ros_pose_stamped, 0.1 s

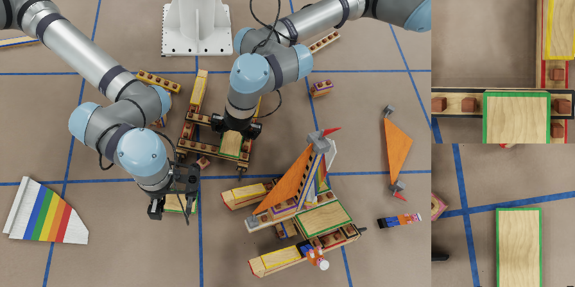R 666 -105 70, 0 0 -100, 99 -15 0, 86. L 496 97 60, 1 -2 -100, 27 96 -1, 64. Camera 851 -9 816, -41 6 -91, 5 100 5
right_pose: {position: {x: 0.6658, y: -0.1048, z: 0.0705}, orientation: {x: 0.759, y: 0.651, z: 0.001, w: 0.001}}
right_gripper: {position: 0.0857}
left_pose: {position: {x: 0.4963, y: 0.0967, z: 0.0602}, orientation: {x: 0.135, y: 0.991, z: -0.007, w: 0.007}}
left_gripper: {position: 0.0637}

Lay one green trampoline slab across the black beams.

right_pose: {position: {x: 0.6659, y: -0.1047, z: 0.0705}, orientation: {x: 0.759, y: 0.651, z: 0.000, w: 0.001}}
right_gripper: {position: 0.0851}
left_pose: {position: {x: 0.4941, y: 0.0988, z: 0.0530}, orientation: {x: 0.135, y: 0.991, z: -0.004, w: 0.005}}
left_gripper: {position: 0.0239}
